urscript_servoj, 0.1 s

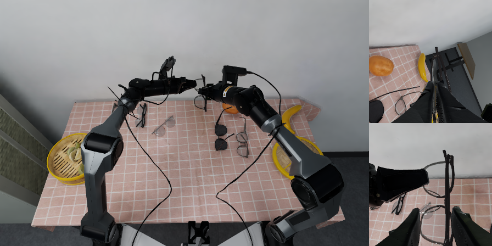R joints 29 91 -88 -1 37 27, 423 -69 323, 70 38 -61, 19 -92 -35, 31. L joints -13 121 -105 -83 54 36, 493 -15 283, 34 -91 -24, -39 -37 84, 4. Camera -121 19 923, 56 0 -83, -1 -100 -1
servoj([0.5042, 1.5941, -1.5334, -0.0142, 0.6463, 0.4702]) # right
rq_move(174) # right
servoj([-0.2281, 2.1181, -1.8363, -1.4560, 0.9343, 0.6215]) # left
rq_move(245) # left

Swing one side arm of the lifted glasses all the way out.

servoj([0.4968, 1.6013, -1.5318, -0.0244, 0.6626, 0.4720]) # right
rq_move(173) # right
servoj([-0.2177, 2.1111, -1.8341, -1.4719, 0.9332, 0.6257]) # left
rq_move(255) # left
